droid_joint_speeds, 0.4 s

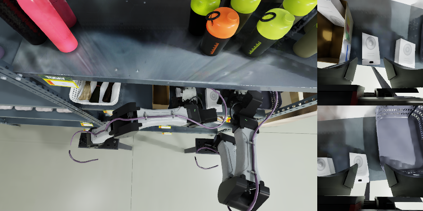R joints -17 41 21 -13 -9 -7, 252 -359 100, 84 -8 -54, -9 -100 1, 86. L joints -78 132 111 -58 -53 -84, 210 -137 79, 81 5 -58, 14 -98 10, 87. Camera -59 -11 831, 31 1 -95, 5 -100 0

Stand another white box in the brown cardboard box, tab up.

[-0.01, 0.01, 0.00, 0.01, 0.01, 0.01, 0.00, 0.00, 0.01, 0.02, -0.01, -0.01, -0.02, 0.00]
